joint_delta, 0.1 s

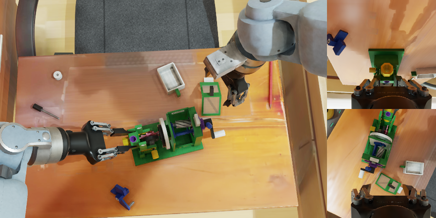R joints 29 50 -89 94 17 -18 -46, 445 -135 156, 2 17 -99, 88 46 9, 72. L joints 62 -75 -27 -87 -159 -1 -75, 362 58 74, 15 -79 -60, 98 19 0, 30. Camera 102 -2 1099, 31 -2 -95, -5 -100 0

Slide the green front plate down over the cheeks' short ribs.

R500500500500500500500499 L498500501505501502501489
